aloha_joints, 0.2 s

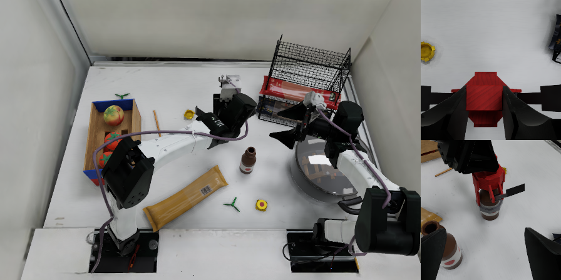R joints -4 75 39 23 -70 -13, 323 -168 206, 40 91 -9, 92 -40 0, 80. L joints -51 108 87 -18 -44 -30, 395 -10 173, 88 0 -47, 1 -100 1, 32. Camera -155 46 951, 49 -1 -87, 0 -100 1
[-0.885, 1.885, 1.514, -0.317, -0.769, -0.518, 0.36, -0.065, 1.302, 0.675, 0.399, -1.224, -0.221, 0.92]

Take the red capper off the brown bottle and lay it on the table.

[-0.885, 1.877, 1.558, -0.366, -0.770, -0.518, 0.00, -0.065, 1.302, 0.675, 0.399, -1.224, -0.221, 0.91]
